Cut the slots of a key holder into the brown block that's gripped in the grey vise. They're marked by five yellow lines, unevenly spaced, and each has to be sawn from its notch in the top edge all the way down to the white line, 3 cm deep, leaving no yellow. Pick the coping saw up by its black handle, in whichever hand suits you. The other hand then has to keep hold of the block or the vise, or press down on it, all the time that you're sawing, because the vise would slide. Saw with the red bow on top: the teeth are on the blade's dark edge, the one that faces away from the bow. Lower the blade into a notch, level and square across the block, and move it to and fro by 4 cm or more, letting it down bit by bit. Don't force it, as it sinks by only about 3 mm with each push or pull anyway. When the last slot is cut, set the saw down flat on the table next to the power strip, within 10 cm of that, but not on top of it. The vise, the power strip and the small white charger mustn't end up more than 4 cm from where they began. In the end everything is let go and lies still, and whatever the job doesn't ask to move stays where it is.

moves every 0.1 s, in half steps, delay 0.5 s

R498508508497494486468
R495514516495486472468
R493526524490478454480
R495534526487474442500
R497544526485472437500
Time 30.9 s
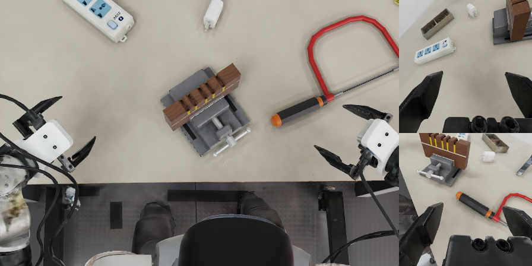C579 R557711294429545554556490582082e583695224 L451702295547555569561537430082e435693221

R499546524485474433500
R503544524487474433500
R505544520487474431500
R509540520489474430500
R513536519489476430500
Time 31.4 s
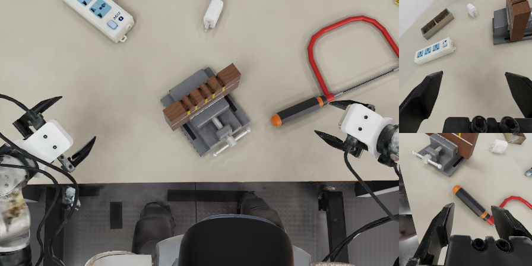C579 R554714299436564543539479590050e585690233 L451702295547555569561537430082e435693221

R511532518489476430500
R513530515491476428500
R513524515491476428500
R513514515493476428500e459466562
R513508513491478428500e453462560
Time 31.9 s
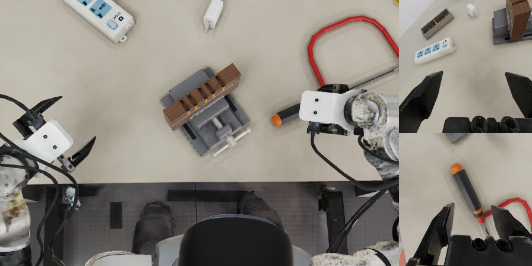C579 R553721304468591526506474597050e583684249 L451702295547555569561537430082e435693221

R516508507489480426500
R512506505491484440500
R514498507496488450500
R512492509501494472500
R507490512505498486500
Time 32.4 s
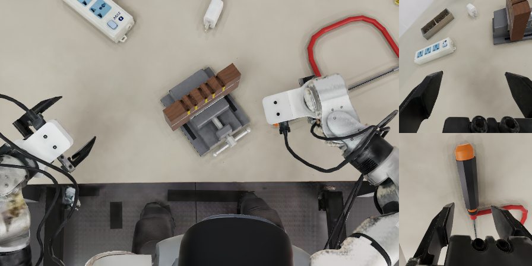C579 R553725308512598517474486595050e575680263 L451702295547555569561537430082e435693221

R507488512506502496500e496484506
R503488512506502498500e496484506
R501488512
R502490510
R500490510
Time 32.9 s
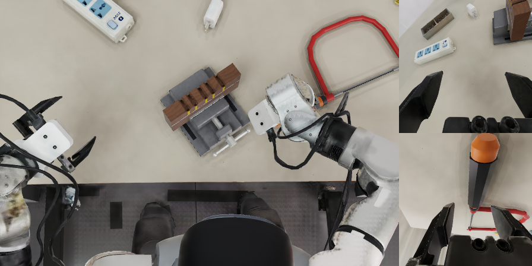C579 R555728307544589514461505592050e567677270 L451702295547555569561537430082e435693221

R500492508
R500496504
hold
hold
hold
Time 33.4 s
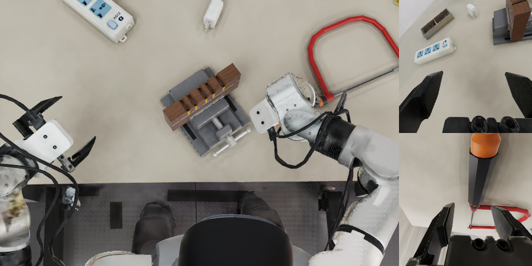C579 R555727308545588514461505592050e567676271 L451702295547555569561537430082e435693221

hold
R502514504500498500493
R506528508502496500493
R510542506
R510546502
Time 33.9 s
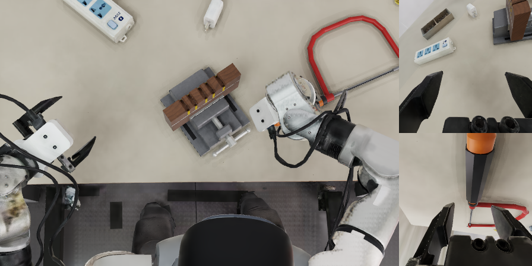C579 R555726308545588515462504592050e566675271 L451702295547555569561537430082e435693221

R506538502e490502504
R506530502e490496506
R504520496496500500460
R504514494496500500460
R500506496498500500470
R500504496498500500476
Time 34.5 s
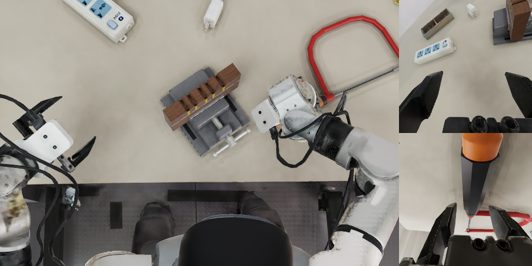C579 R557732310545588518460502592044e566678271 L451702295547555569561537430082e435693221

R500504498498500500476
R500504496498500500476
R500504498
R500504498
R500504498
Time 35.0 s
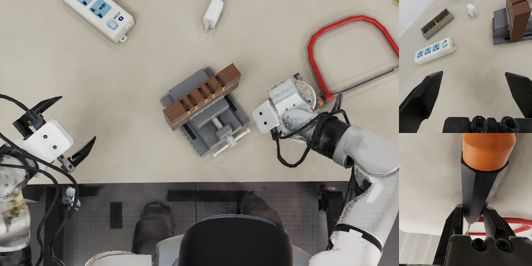C579 R557735310545588517460502592025e565677272 L451702295547555569561537430082e435693221

R500504498
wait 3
R500504498
R498476498502494504490 L500500500500500500468
R496448500502488506490 L500500500500500500468
R488442503509470516490 L500500500500500500480
R474450507515456527490
R468464503519448533490
R460468500520446537490
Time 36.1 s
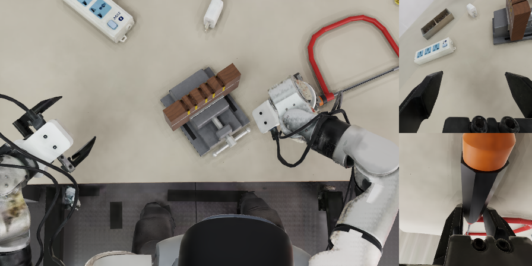C579 R558734310545588517460502592025e566676271 L451702295547555569561537430076e435693221

R458472494522446539490
R456472492522446541490
R457470488524450541490
R453470484524450543490
R453470478522452543490
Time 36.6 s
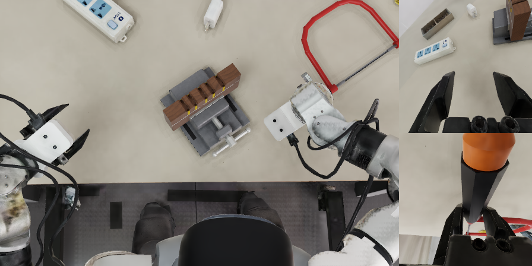C579 R557725311526591533440488579025e576670265 L451702295547555569561537430050e435693221

R455470476522452545490
R457468472520454545490
R467466471520456545490
R467464467518458545490 L524508503498504490500
R470466465518458545490 L548514504493508480500
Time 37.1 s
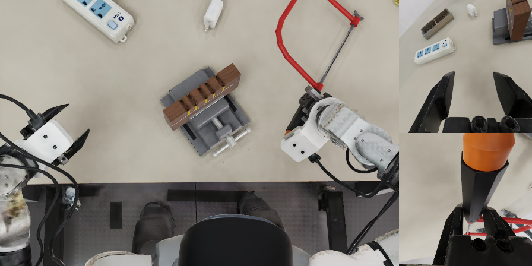C579 R550721308484586549425457550025e585665253 L451702295547555569561537430050e435693221

R472466461514458547490 L584524506489514466500
R476466459512458548490 L604530505484518459500
R478466459508460548490 L616534505482518457500
R476468455504458548490 L620536501478518457500
R478470453500458548490 L604530497480514465500
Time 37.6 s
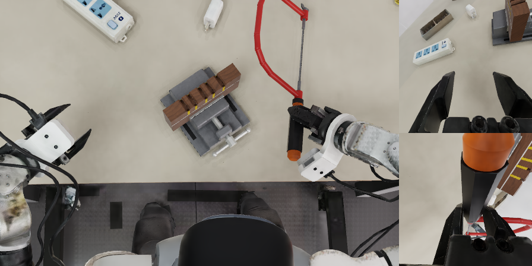C579 R542715301441566547433428518025e588663246 L453703296549554568561534429050e436694222

R482474451496460548490 L584522494483512473500
R486482451490460544490 L548512494489508484500
R486486451486460545490 L524504495496504492500
R490494458484468535490 L510500498
R495500466483476525490 L508500498
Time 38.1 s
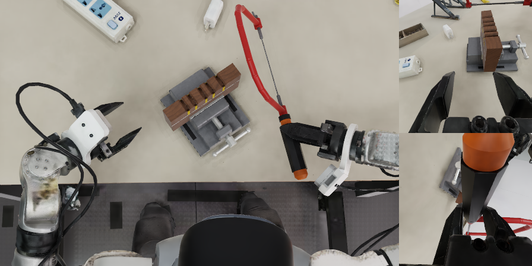C579 R536708292410536526462408496025e587666247 L474708298571542557560508420050e440701228

R499500482489488513490 L508500498
R502500492494496506490 L508498498
L506498498
L504498500
hold
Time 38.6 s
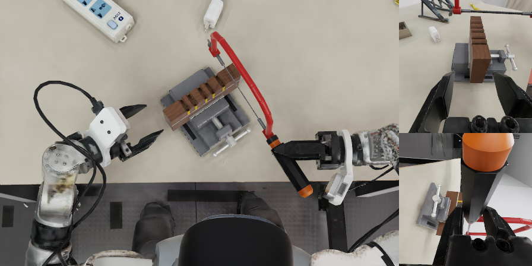C579 R531705282400506496494400497025e585673253 L482711297576539553558498418050e442704230

hold
hold
hold
hold
hold
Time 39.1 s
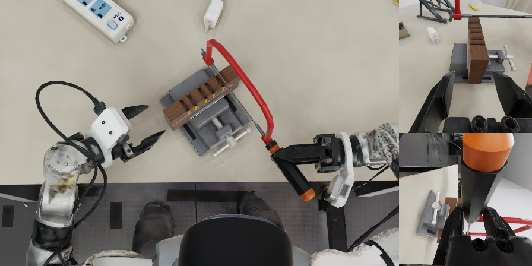C579 R531705280400503492497400500025e584674254 L483711297576538552557498418050e443704230

R496500506 L516502501500496502494
R494502510500498502490 L532502505498492504494
R491504512 L542508510498494504500
R491504512502496500490 L539516516
R494504508 L529520515
R498502504 L521518513
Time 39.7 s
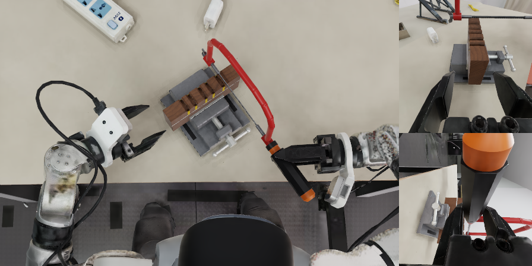C579 R531705280400502493498400501025e584674254 L483711297576538552557498418048e443704230

L510514508498500502460
L504508504498500502460
L500506500498500502470
L502506498498502500474
L502504498498502500474
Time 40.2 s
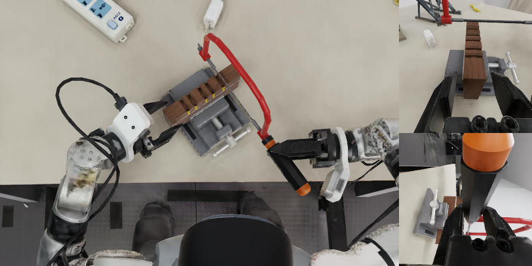C579 R530706282400500492500400501025e582676256 L491712300575539554559498419044e446706234

L502504498498502500474
L502504498
L502504498
L502506498
L502506498
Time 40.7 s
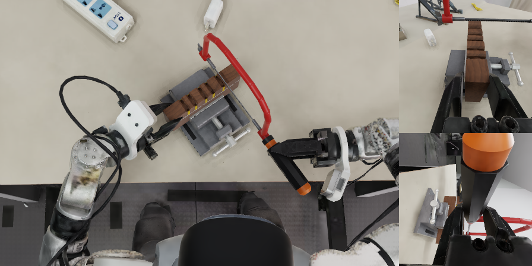C579 R530706282400501492499400500025e582676256 L491713301574539555560499420026e446707235

L502504498
L502504498
L502506498
L502504498
R498514498 L502504498
R498526498498500502490 L502504498
R500532498496500500490 L502504498
R504532500496502496490 L502504498
R483522531 L502504498
R461518560 L502504498
R459514564 L502506498
R474514549 L502504498
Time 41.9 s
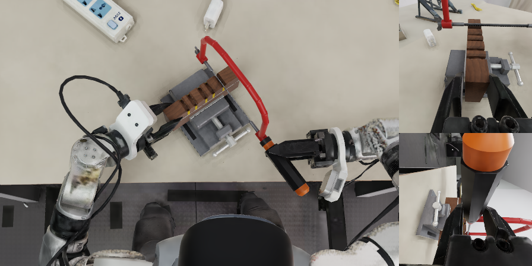C579 R529708282400500490500400501025e581677258 L491713301574539555560499420026e446707235

R514512495498502496490 L502504498
R546514448 L502504498
R545510432 L502506498
R534512444 L502506498
R490510500e496516498 L502504498
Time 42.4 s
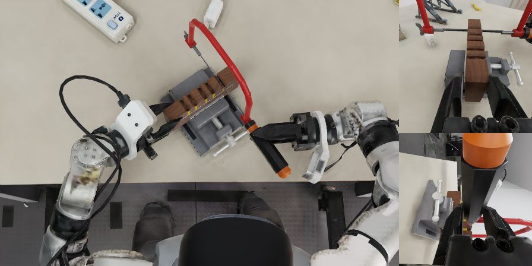C579 R522711291400499490501400501025e574681264 L491713301574539555560499420026e446707235

R462512548e456526536 L502504498
R459512562 L502504498
R472512549496502494490 L502504498
R516512493498504494490 L502504498
R544514448 L502504498
